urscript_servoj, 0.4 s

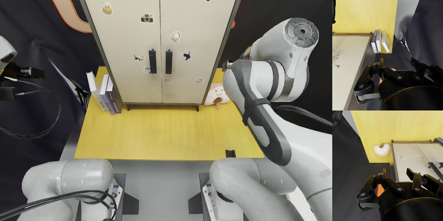R joints -1 -57 -1 -159 0 131 1, 383 -291 596, 50 -1 -87, 3 100 1, 69. L joints 5 -53 27 -152 11 129 25, 355 484 600, 49 1 -87, 2 100 2, 87. Camera -101 -10 1121, 50 -1 -86, -1 -100 1
servoj([-0.0199, -0.9920, -0.0109, -2.7708, -0.0028, 2.2927, 0.0176]) # right
rq_move(55) # right
servoj([0.0863, -0.9247, 0.4780, -2.6443, 0.1943, 2.2444, 0.4410]) # left
rq_move(1) # left

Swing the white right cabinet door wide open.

servoj([0.0452, -0.8607, 0.2527, -2.6762, 0.0648, 2.3286, 0.2760]) # right
rq_move(99) # right
